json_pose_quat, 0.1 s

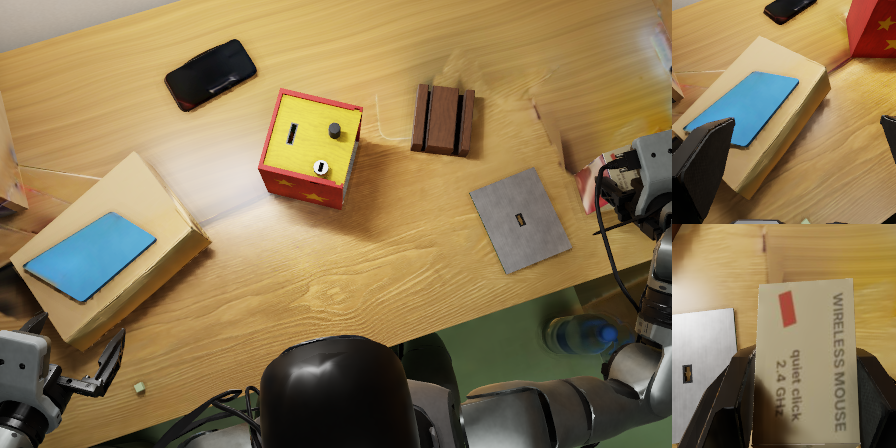R 263 -394 107, 64 6 -77, 10 -100 0, 39. L 159 281 230, 74 -31 -59, -35 -93 4, 82. Camera 97 10 942, 19 -3 -98, -15 -99 0
{"right": {"position": [0.263, -0.394, 0.107], "rotation": [0.018, -0.939, -0.044, -0.340], "gripper": 0.039}, "left": {"position": [0.159, 0.281, 0.230], "rotation": [0.100, 0.880, -0.151, 0.440], "gripper": 0.082}}

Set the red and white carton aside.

{"right": {"position": [0.264, -0.410, 0.103], "rotation": [0.003, -0.940, -0.003, -0.342], "gripper": 0.000}}
